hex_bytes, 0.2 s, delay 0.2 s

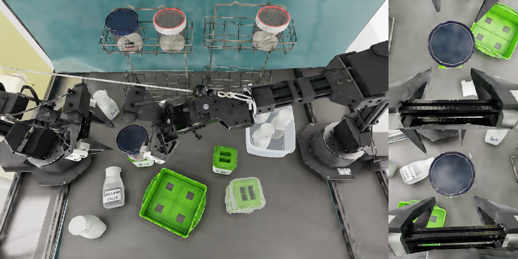R -125 509 236, -62 78 11, 18 1 98, 62. L -232 511 240, 63 78 5, 8 0 -100, 63. Camera 701, -1 89 45, 100 1 0

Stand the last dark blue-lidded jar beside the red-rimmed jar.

7EB7FA8717FF7FF7F60027CB8038768077F8808000
